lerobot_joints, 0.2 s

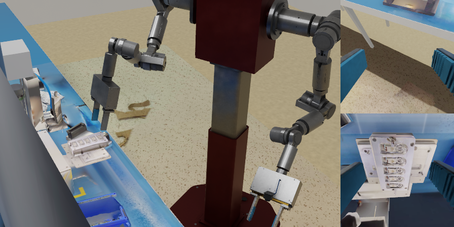R joints 147 -106 76 67 -6 -111 44, 477 -289 242, 27 -7 -96, 43 90 6, 74. L joints -78 -89 105 -102 20 43 -22, 469 381 98, 76 2 -65, 0 -100 -3, 74. Torso joints 305. Base. Camera 1564 776 1186, -71 -48 -52, -57 82 0
{"right_j1.pos": 146.6, "right_j2.pos": -106.1, "right_j3.pos": 75.5, "right_j4.pos": 66.6, "right_j5.pos": -6.5, "right_j6.pos": -111.1, "right_j7.pos": 44.4, "right_grip.pos": 100, "left_j1.pos": -77.7, "left_j2.pos": -89.0, "left_j3.pos": 104.6, "left_j4.pos": -101.5, "left_j5.pos": 20.0, "left_j6.pos": 42.6, "left_j7.pos": -21.8, "left_grip.pos": 100, "t1.pos": 305.0, "forward.pos": 0.0, "left.pos": 0.0, "turn_left.pos": 0.0}

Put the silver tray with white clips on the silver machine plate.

{"right_j1.pos": 146.6, "right_j2.pos": -105.8, "right_j3.pos": 75.1, "right_j4.pos": 66.6, "right_j5.pos": -6.0, "right_j6.pos": -111.1, "right_j7.pos": 44.6, "right_grip.pos": 100, "left_j1.pos": -77.7, "left_j2.pos": -89.0, "left_j3.pos": 104.6, "left_j4.pos": -101.5, "left_j5.pos": 20.0, "left_j6.pos": 42.6, "left_j7.pos": -21.8, "left_grip.pos": 100, "t1.pos": 305.0, "forward.pos": 0.0, "left.pos": 0.0, "turn_left.pos": 0.0}
